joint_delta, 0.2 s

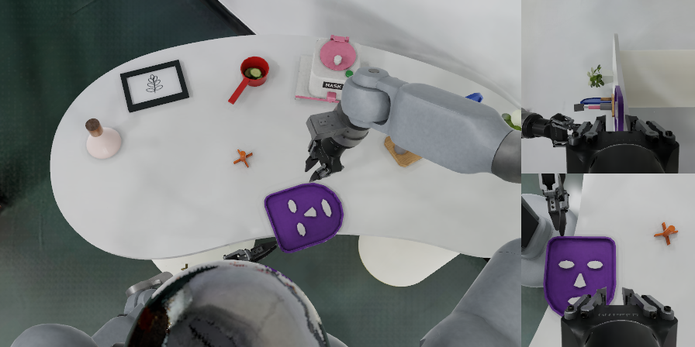R joints 22 53 -84 88 27 -16 -57, 454 -109 71, -10 28 -96, 93 36 1, 24. L joints 89 -63 -3 -87 93 -24 -37, 303 -34 14, 49 -87 0, 0 0 -100, 31. Camera 2 -20 1143, 39 2 -92, 4 -100 0

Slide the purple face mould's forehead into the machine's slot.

R474517509488490494512501 L532530480452482495511501
